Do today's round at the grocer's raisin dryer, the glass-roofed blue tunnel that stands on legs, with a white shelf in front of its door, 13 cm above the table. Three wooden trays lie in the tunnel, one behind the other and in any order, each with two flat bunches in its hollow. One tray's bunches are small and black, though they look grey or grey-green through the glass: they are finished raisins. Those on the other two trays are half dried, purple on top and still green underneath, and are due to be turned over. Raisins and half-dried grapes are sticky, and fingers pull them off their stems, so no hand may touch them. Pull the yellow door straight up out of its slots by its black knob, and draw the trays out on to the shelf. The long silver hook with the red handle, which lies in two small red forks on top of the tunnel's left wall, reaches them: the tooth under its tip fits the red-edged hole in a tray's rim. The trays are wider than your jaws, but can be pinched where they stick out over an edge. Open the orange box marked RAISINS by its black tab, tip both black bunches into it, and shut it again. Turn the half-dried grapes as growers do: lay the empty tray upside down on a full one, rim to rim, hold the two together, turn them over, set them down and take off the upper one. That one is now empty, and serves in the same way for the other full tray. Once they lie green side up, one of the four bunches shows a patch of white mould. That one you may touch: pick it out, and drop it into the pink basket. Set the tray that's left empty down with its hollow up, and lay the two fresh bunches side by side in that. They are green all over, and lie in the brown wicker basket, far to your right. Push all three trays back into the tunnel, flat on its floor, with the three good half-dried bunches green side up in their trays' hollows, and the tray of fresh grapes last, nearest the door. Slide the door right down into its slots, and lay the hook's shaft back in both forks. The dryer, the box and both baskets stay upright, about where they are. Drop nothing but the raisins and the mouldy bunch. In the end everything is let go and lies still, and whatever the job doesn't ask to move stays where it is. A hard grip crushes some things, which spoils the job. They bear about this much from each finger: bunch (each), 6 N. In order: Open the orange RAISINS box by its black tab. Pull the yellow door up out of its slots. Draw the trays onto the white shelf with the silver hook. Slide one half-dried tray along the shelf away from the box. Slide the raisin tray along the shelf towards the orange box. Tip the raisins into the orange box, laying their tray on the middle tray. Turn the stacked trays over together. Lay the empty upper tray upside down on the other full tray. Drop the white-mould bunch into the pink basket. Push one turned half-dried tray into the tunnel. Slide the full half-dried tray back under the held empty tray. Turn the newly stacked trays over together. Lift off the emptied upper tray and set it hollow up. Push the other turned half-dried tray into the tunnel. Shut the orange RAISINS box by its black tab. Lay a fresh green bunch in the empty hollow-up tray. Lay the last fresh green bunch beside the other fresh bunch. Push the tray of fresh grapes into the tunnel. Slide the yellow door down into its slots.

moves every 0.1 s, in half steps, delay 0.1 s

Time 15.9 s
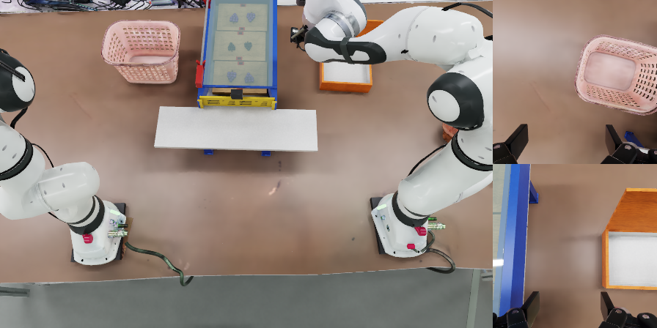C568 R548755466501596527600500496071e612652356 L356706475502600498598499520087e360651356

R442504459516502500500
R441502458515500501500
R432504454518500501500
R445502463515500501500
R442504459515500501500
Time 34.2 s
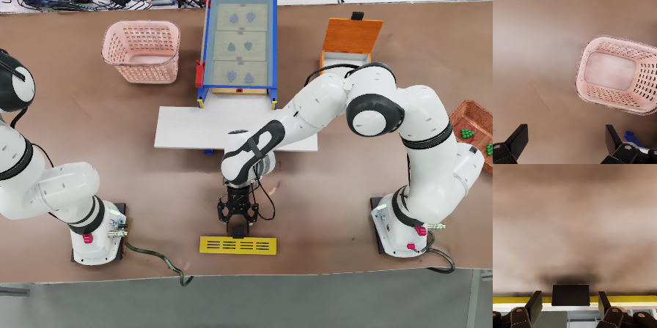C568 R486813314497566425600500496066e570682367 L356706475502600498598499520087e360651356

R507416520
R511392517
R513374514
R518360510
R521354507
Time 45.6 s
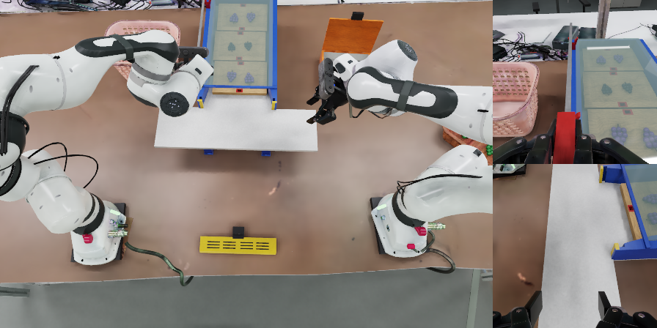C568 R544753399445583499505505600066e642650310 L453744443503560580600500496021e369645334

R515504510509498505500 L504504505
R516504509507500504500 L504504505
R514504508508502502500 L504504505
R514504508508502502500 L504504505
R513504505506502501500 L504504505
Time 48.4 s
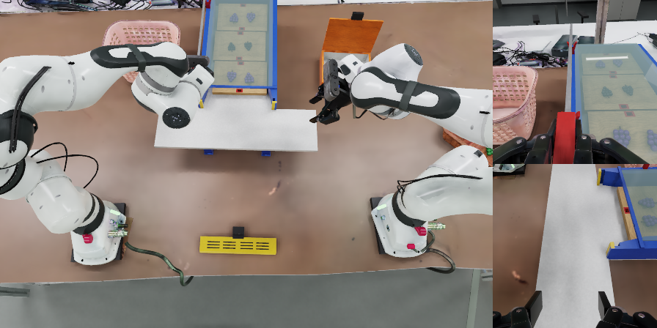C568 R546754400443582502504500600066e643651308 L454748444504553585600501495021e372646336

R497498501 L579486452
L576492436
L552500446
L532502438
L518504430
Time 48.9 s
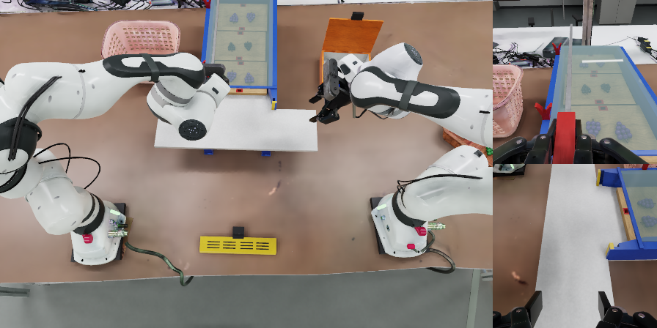C568 R546754400443582502504500600066e643651308 L467746434506551586600499494021e375646335

L509504430
L503504415
L499504406
L496500398
L489496419
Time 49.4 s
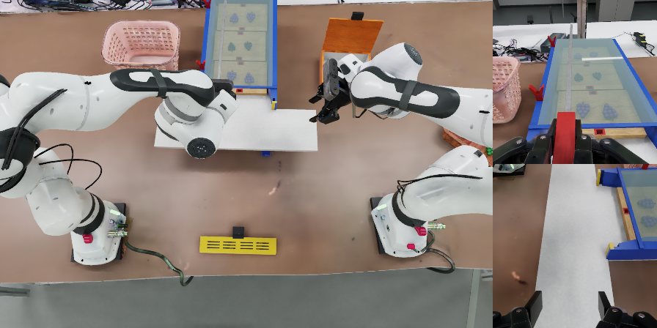C568 R546754400443582502504500600066e643651308 L472748421505552585600500494021e376646333

L488492418
L487492415
L490494406
L489494421
L489494419
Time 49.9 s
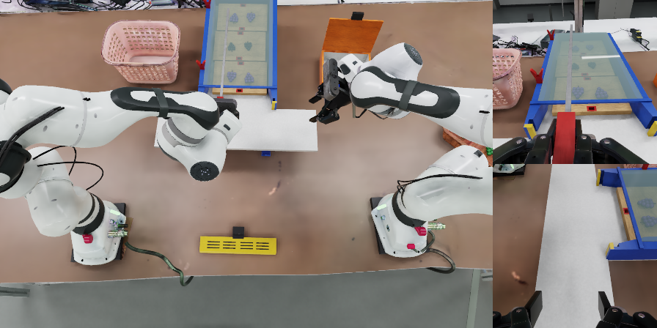C568 R546754400443582502504500600066e643651308 L474748406505552585600501494021e375646329

L489496416
L491496408
L491494425
L490494422
L491496420
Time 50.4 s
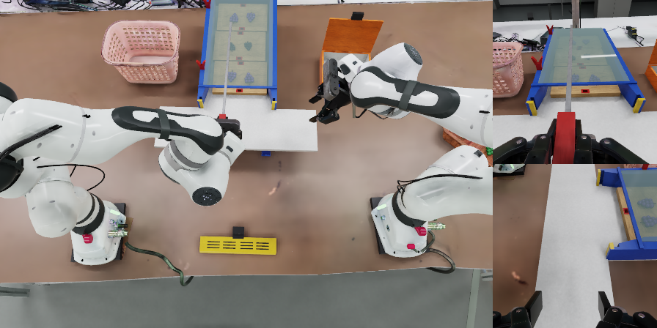C568 R546754400443582502504500600066e643651308 L476749390505552585600501494021e375646326

L494496410
L495494426
L498494424
L502496421
L505498412
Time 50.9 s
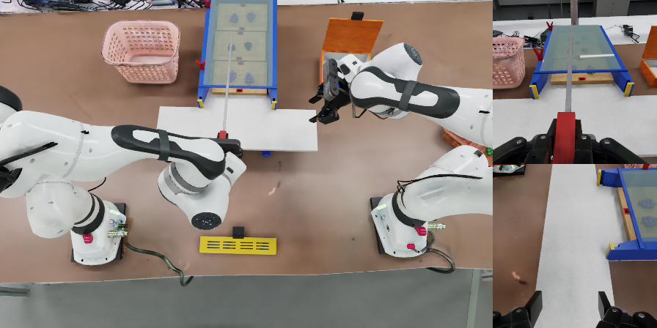C568 R546754400443582502504500600066e643651308 L477749376505552585600500493021e375646324

L505500428
L507504424
L509506421
L510508410
L510506428
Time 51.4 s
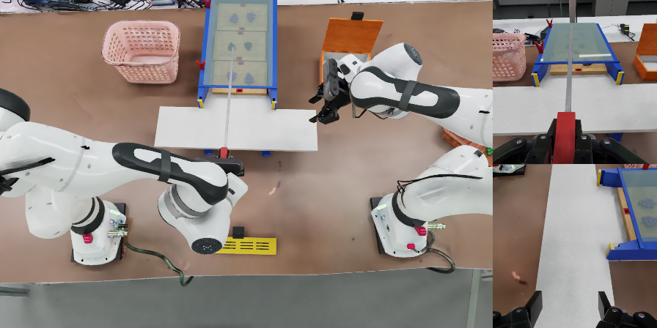C568 R546754400443582502504500600066e643651308 L478748361506552585600500493021e377646322

L510508423
L509508421
L509508416
L513518409
L517528407
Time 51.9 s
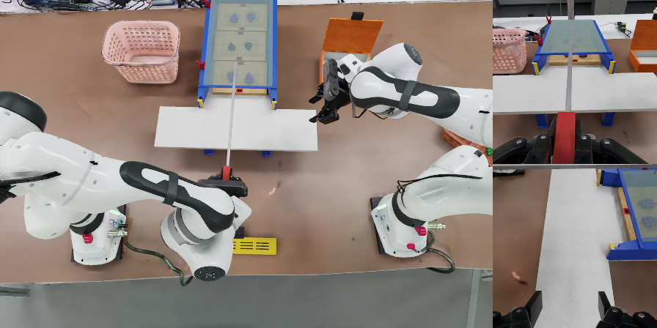C568 R546754400443582502504500600066e643651308 L480749347506552585600500493021e383647321

L514530424
L517548432
L518560437501494503490
L515550456501494503490
L514558466
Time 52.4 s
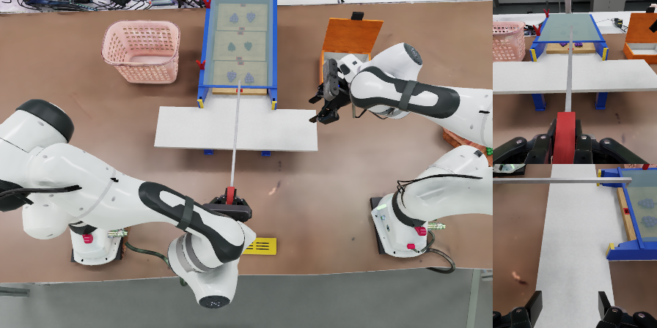C568 R546754400443582502504500600066e643651308 L483755333506552585600499493021e393651319

L511562479
L511546488
L509546496
L507542499
L508536502
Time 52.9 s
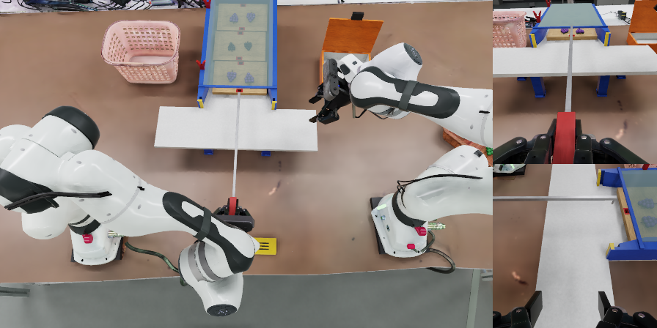C568 R546754400443582502504500600066e643651308 L484766329504553585600501495021e402655319

L506530510
L508524515
L507518520
L507514520
L508510515
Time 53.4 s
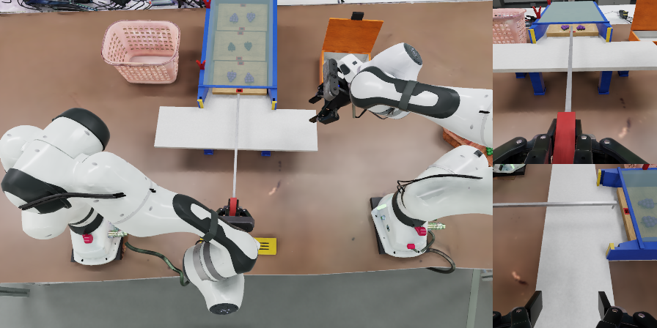C568 R546754400443582502504500600066e643651308 L484771331503551586600501496021e406657320

L508510515
L507510517
L507512520
L507512517
L504512514
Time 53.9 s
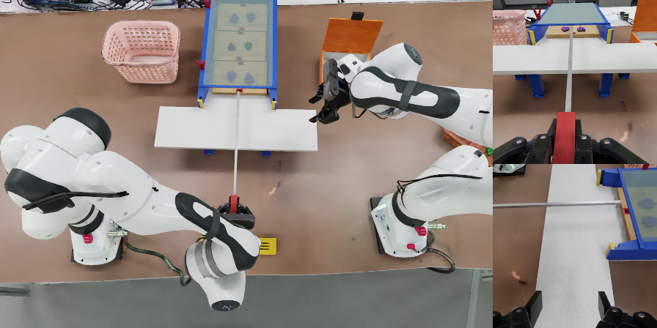C568 R546754400443582502504500600066e643651308 L485772333503550586600501496021e407658320

L502510508
L503508506
L502508505
L502508505
L502506505
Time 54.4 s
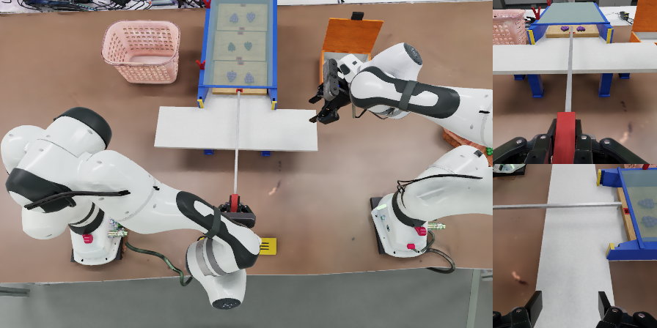C568 R546754400443582502504500600066e643651308 L485772334503551586600501496021e407658320

L499504506
hold
hold
L500496500
L500494500
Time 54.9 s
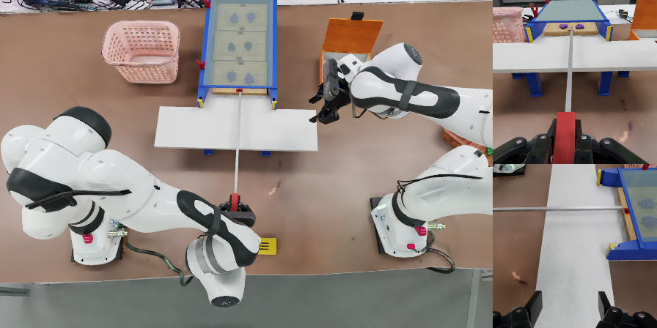C568 R546754400443582502504500600066e643651308 L485774335504551586600501495021e407658321

L500494500
L500494500
L500494500
L498496499
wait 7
R492504498499500493500 L496498498
R483510493500500484500 L493496501
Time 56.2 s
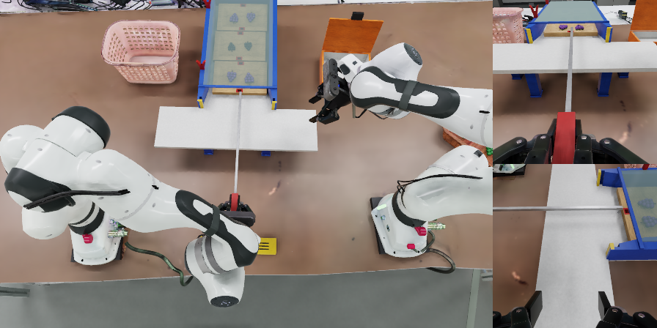C568 R546754400443582502504500600066e642650308 L485773335504551586600500495021e407657321

R466518488499498468500 L490496501
R450526484499498456500 L488494500
R440534485497500446500 L488496500
R437540491497500443500 L491498500
R437542495495500443500 L494494503
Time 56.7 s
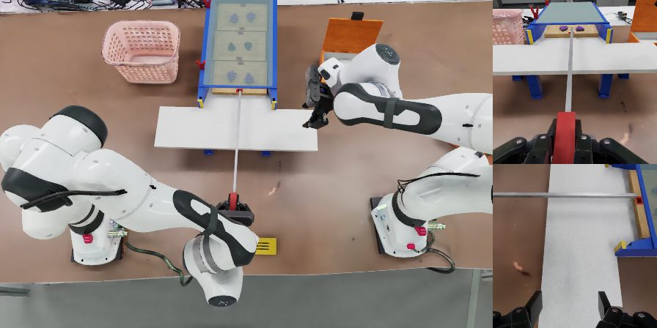C568 R540756395461592503503498600066e636649309 L484772335505551586600500494021e406657320

R434542496492500443500 L496492507
R432542495492502443500 L496488511
R430542494491502445500 L498484517
R427540492491502445500 L498484520
R422540492489502444500 L497482521
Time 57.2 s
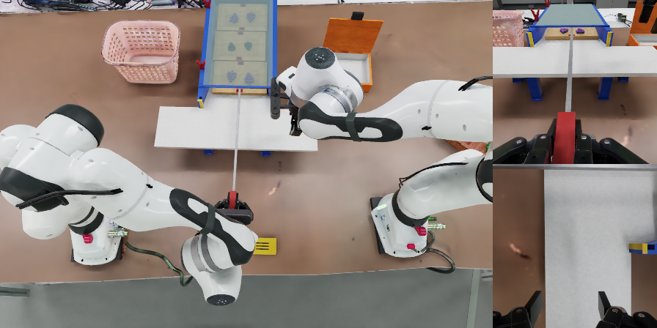C568 R531762392496600504503497600066e620647321 L484771336505550586600499495021e404656321

R421538491489502446500 L497484521
R416538491489502446500 L498482529
R422536492488504455500 L498484533499500506490
R427536492489504462500 L499484540499500506490
R445528493490504476500 L499488540501500507490
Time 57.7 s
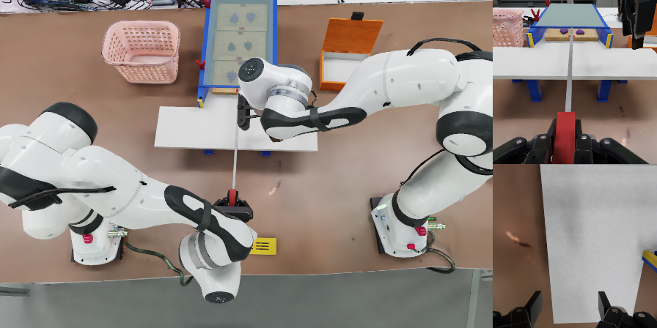C568 R522766390530595502503497600066e604651345 L484769337506552585600497495021e401654321

R462518495492502486500 L499490540501500507490
R476510498492500493500 L500494541500500509490
R486500497496500495500 L501498539498498508490
R491498495 L501500539495498509490
R492500493 L501502539493498508490
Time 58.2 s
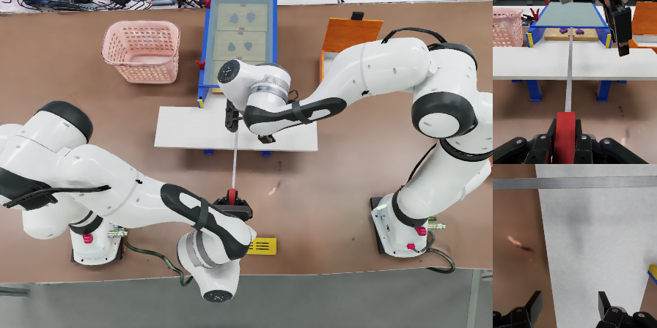C568 R517769390536593499504499600066e596656355 L484768337506553585600497494021e400654321

R492502493 L501502539495498509490
R493506496 L499500540498498508490
R496506498 L497504539498498508490
R498504499 L493508537500498509490
L494510536500498509490
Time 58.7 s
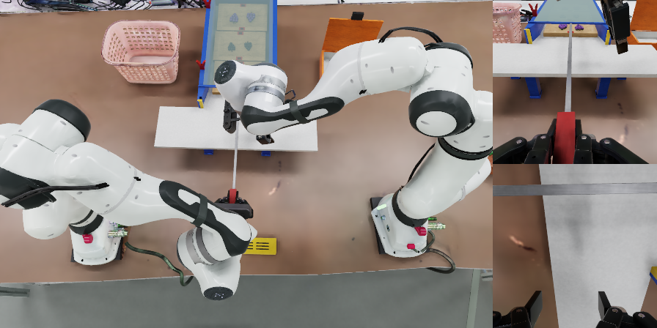C568 R516769389538593498504500600066e595657357 L484768337507555583600497494021e399653321

L495512534501498507490
L498512533501498507490
L502512530501498507490
L503514529501498507490
R504498502 L504516527501496507490
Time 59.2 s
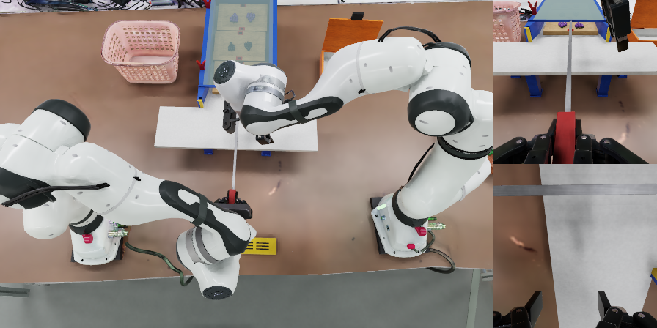C568 R515770389538593498504501600066e595657357 L483769337507556583600498494021e399653321

R504498502 L502518526501496507490
R504498502 L499520522499496506490
R504498502 L499522522499496506490
R504498502 L498524520500496504490
R504498502 L502526517500496504490
R504498502 L504528514500496504490
L504526505
L506524494
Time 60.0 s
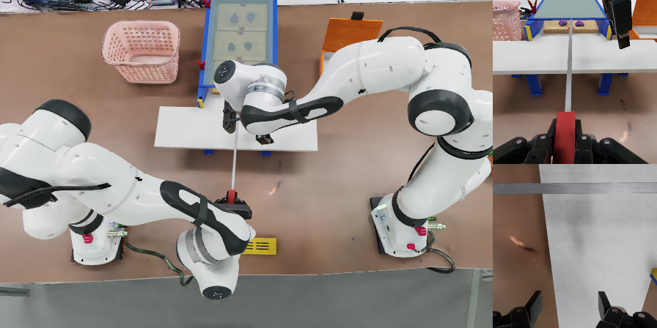C568 R515769389538593498504501600066e595657357 L483771337506556583600499493021e399653321

L505520478
L505516462
L504512434
L501510410
L497508396501494503490
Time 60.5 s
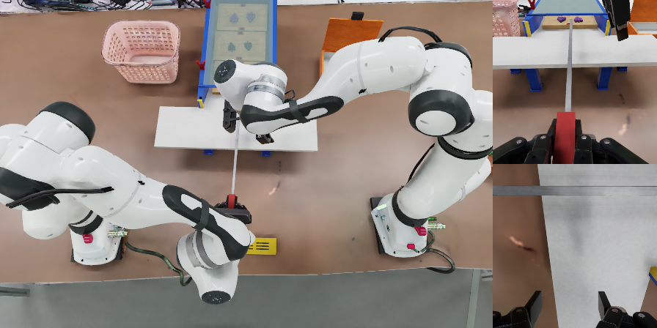C568 R516769389538593498504500600066e595657357 L483772332507557582600499492021e401654320

L496508391500494504490e545530463
L496508400500492504490
L496508402502492505490
L496508407503490504490
L497512409503490504490
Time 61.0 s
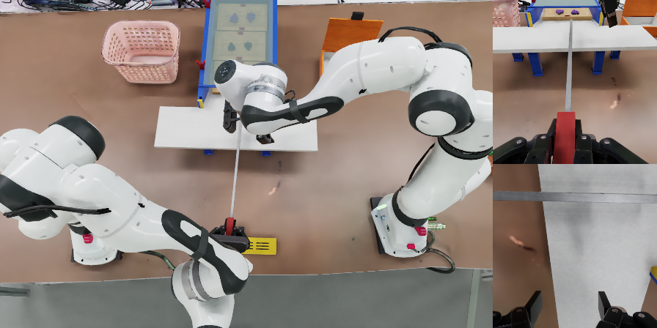C568 R516769389538593498504500600066e595657357 L482772313509558581600498490021e404657315

L494514406502490505490
L495514401503490506490
L493512405503490506490
L493512400503490506490
L492514402502490505490e544552444
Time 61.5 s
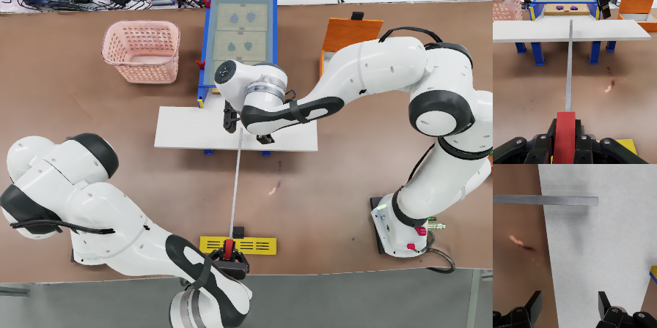C568 R516769389538593498504500600066e595657357 L481772297509558581599498490021e409661309

L491514408502490505490e540550444
L493512434503488506490
L495512447504488505490
L496512457504488505490
L496514461503488506490
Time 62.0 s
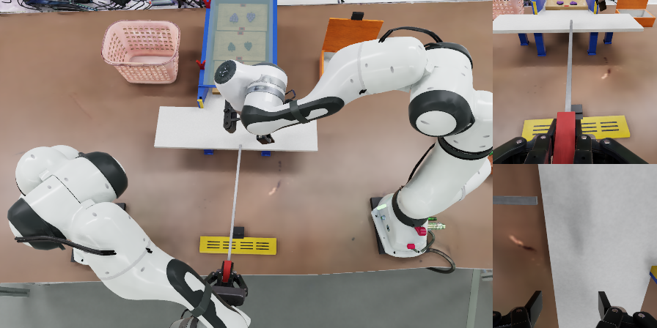C568 R516769389538593498504500600066e595657357 L480772283509558581599498490021e412665302

L494514465503490506490
L494512469503490506490e518534462
L493512476506490506490e515530465
L493510480506490506490
L493510480506492506490
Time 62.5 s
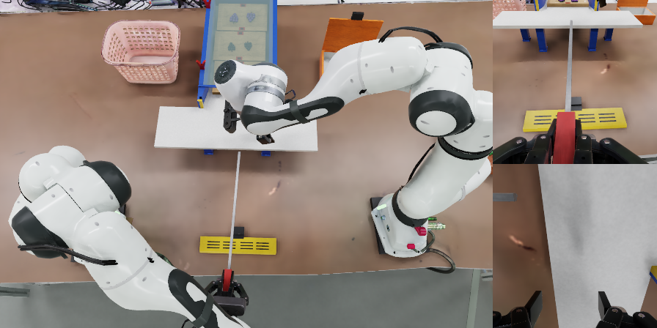C568 R516769389538593498504500600066e595657357 L480772277508559580600498491021e413668299

L493510480505492507490
L493510480505492507490
L494512485505492507490
L493512492505492507490
L493512496505490507490e510522478
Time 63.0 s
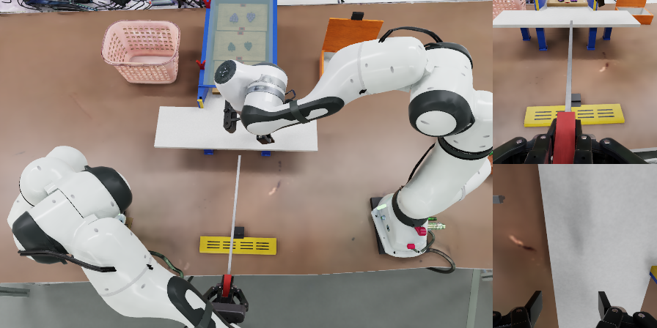C568 R516769389538593498504500600066e595657357 L480772273509559580600497491021e413669296

L493512501505490507490e509520480
L494510499505492507490
L494510499503494506490
L496508498503496506490
L498506499503496506490
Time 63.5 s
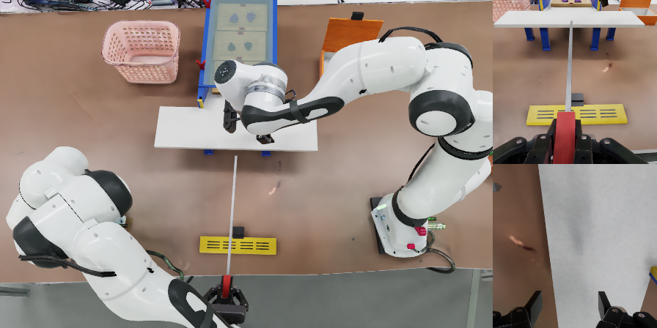C568 R516769389538593498504500600066e595657357 L480773273506558581600498494021e413670294

hold
hold
hold
hold
hold
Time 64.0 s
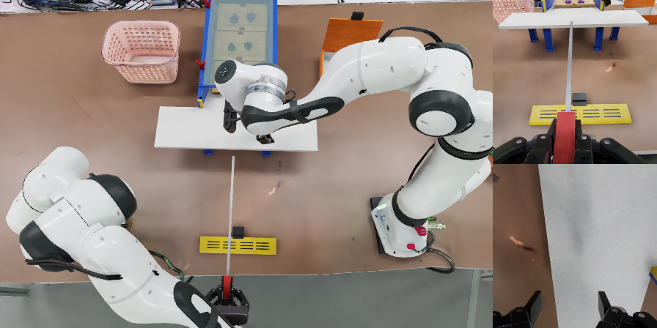C568 R516769389538593498504500600066e595657357 L480774273503557582600501495021e414672293

hold
hold
L498498504
L498498504
L498498504
L498498504
L498498504
L498498504
L498498504
L498498504
L498498504
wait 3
L501494503
L502488505
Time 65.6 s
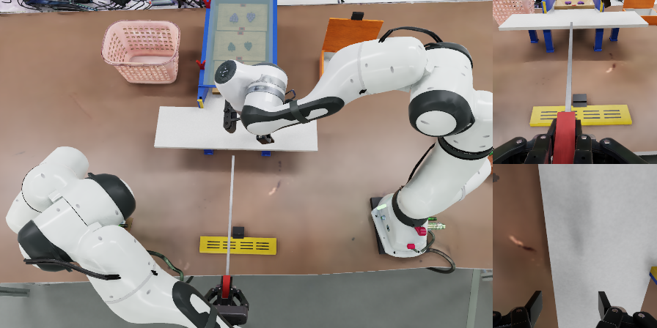C568 R516769389538593498504500600066e595657357 L479773273503557582600501495021e414672293

L502472508
L500460512
L501448514
L499444515
L498450512
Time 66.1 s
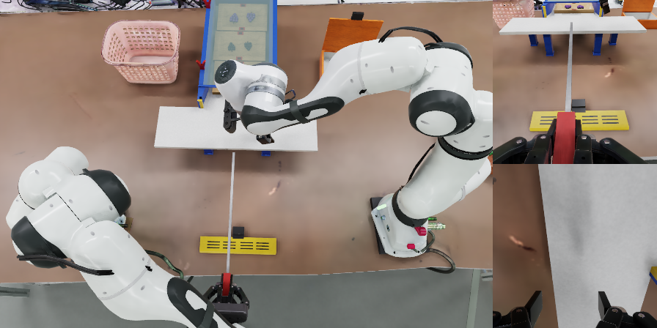C568 R516769389538593498504500600066e595657357 L480768275504557582600500495021e412669295

L496460511e476478507
L496478507e483486502
L497490505
L498498487
L499502472
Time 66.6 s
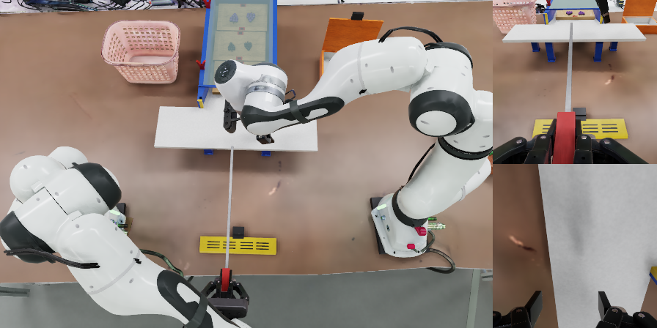C568 R516769389538593498504500600066e595657357 L480761277503557582600500496021e408665296

L499502456
L501500448
L504500447
L508504452
L509510459
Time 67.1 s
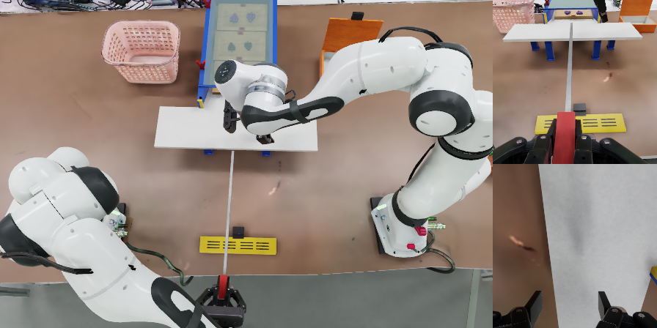C568 R516769389538593498504500600066e595657357 L478759272505557582600500494021e408666295

L508512464
L509514466
L508512465
L508512464
L507512470
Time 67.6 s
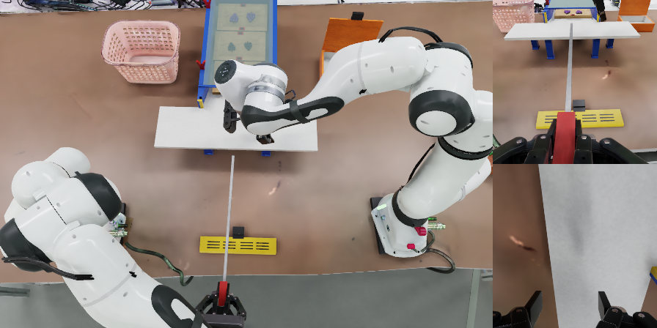C568 R516769389538593498504500600066e595657357 L478759268505557582600500494021e408668292

L507512474e510524474
L508512481e508522477
L509512484
L509512484
L509512484
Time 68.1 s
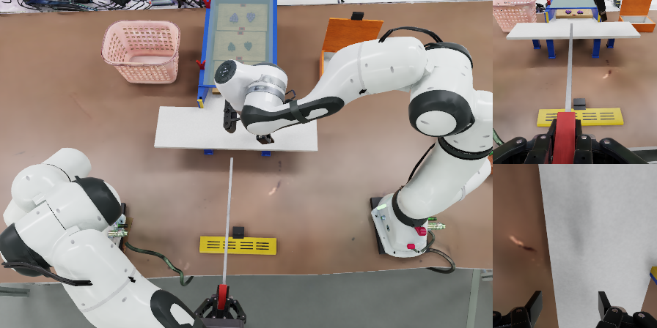C568 R516769389538593498504500600066e595657357 L478759266505557582600500495021e408669290

L509512487
L507508492
L503504495
hold
hold
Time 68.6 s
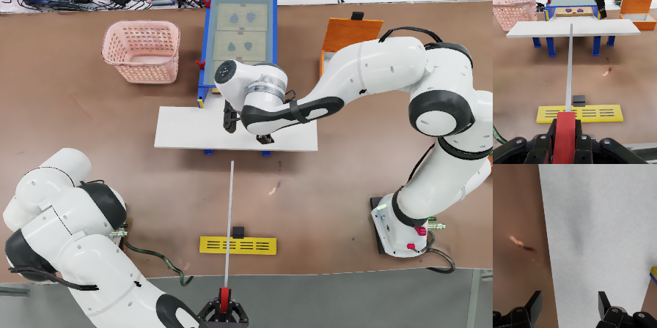C568 R516769389538593498504500600066e595657357 L479761264503557582600501495021e410671288

L499496502
L499496502
L498498504
L498498504
L498498504
L498498504
L498498504
L498498504
R508496502500500509500 L500504512
R518492505499500518500 L500510521
R538482514501500532500 L503522540503502499490
